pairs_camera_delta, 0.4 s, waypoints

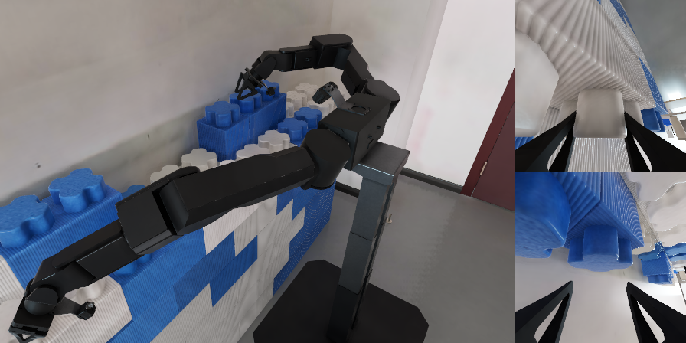R -71 -301 1301, -68 66 31, 17 55 -81, 70. L -493 336 728, -53 75 41, 17 56 -81, 55. Camera 1640, 0 -83 -56

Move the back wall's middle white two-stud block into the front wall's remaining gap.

R: position x=+1 y=+0 z=+0 rotation rx=+0.1 ry=-0.2 rz=-0.1 grip=+1 | L: position x=-2 y=+12 z=+8 rotation rx=-0.7 ry=+0.5 rz=-0.5 grip=-15
